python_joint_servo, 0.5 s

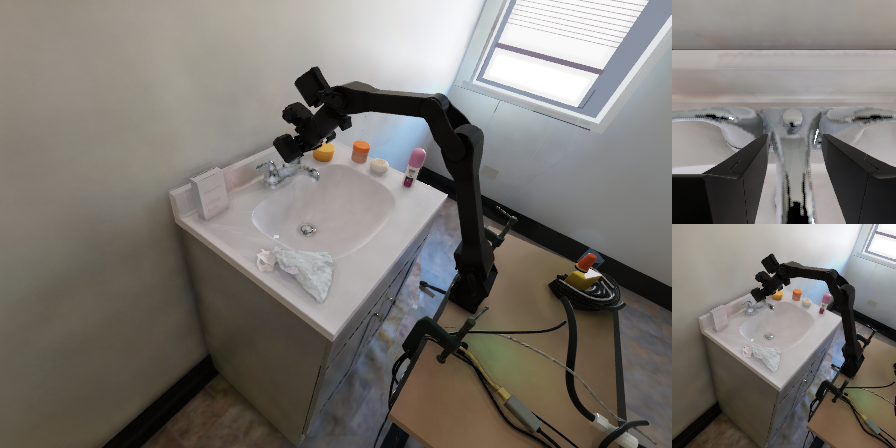R joints 0 120 106 -40 0 0, 546 -3 90, 59 0 -81, 0 -100 0, 35. Camera 70 576 519, 35 -66 -66, -80 -57 15
arm.servo_j([-0.005, 2.100, 1.854, -0.699, -0.002, -0.004])
arm.gripper.move(0.035)

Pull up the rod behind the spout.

arm.servo_j([-0.009, 2.182, 1.890, -0.656, -0.010, -0.005])
arm.gripper.move(0.036)
